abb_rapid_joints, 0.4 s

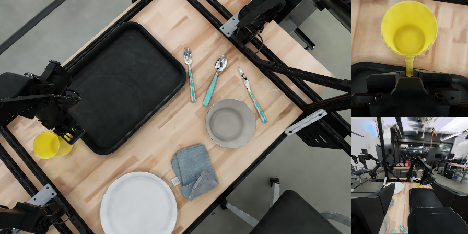R joints 0 22 44 -25 0 -3, 2 -241 379, 0 100 -4, 100 0 5, 80. L joints 32 113 80 -77 -8 21, 169 235 86, -6 34 -94, 99 16 -1, 12. Camera -116 -11 701, 10 -7 -99, -68 -73 -1
T_ROB_R: MoveAbsJ [0.4,22.4,44.2,-25.2,-0.3,-2.8], vmax, fine, tool0;
T_ROB_R: g_MoveTo 79.8;
T_ROB_L: MoveAbsJ [32.3,112.6,80.0,-77.1,-8.3,21.5], vmax, fine, tool0;
T_ROB_L: g_MoveTo 11.7;

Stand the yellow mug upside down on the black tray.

T_ROB_L: MoveAbsJ [27.8,109.5,75.6,-74.2,-12.2,33.3], vmax, fine, tool0;
T_ROB_L: g_MoveTo 0.0;
